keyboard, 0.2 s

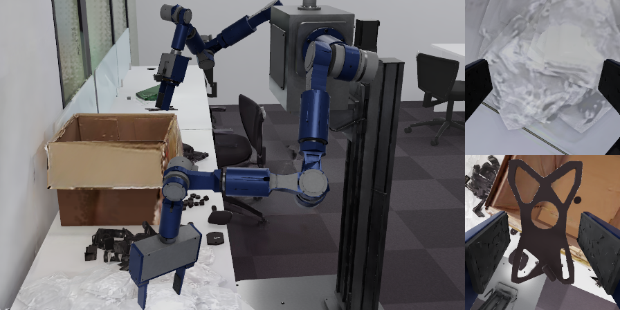R -234 473 1779, -26 93 -25, -42 12 90, 54. L -169 740 1082, -17 96 21, 78 1 62, 86. Base. Camera 867, 0 34 94, 100 0 0

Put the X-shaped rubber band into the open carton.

R> a89 r43 w29 k3 e11 j7 x11
